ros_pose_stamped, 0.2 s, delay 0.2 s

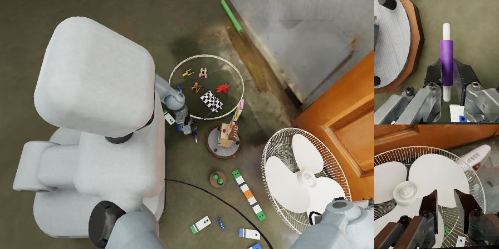R 668 -201 553, 57 9 -82, 16 -99 0, 21. L 221 239 65, 37 -35 -86, -93 -8 -37, 13. Camera 159 -190 1290, 1 38 -93, 100 -3 0
right_pose: {position: {x: 0.6678, y: -0.2007, z: 0.5534}, orientation: {x: -0.950, y: -0.076, z: -0.301, w: 0.023}}
right_gripper: {position: 0.0208}
left_pose: {position: {x: 0.2211, y: 0.2395, z: 0.0645}, orientation: {x: -0.687, y: 0.677, z: -0.266, w: 0.005}}
left_gripper: {position: 0.0132}

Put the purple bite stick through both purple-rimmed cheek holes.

right_pose: {position: {x: 0.6678, y: -0.2008, z: 0.5534}, orientation: {x: -0.950, y: -0.076, z: -0.301, w: 0.023}}
right_gripper: {position: 0.0198}
left_pose: {position: {x: 0.3184, y: 0.2215, z: 0.0981}, orientation: {x: -0.485, y: 0.770, z: -0.405, w: 0.087}}
left_gripper: {position: 0.0000}
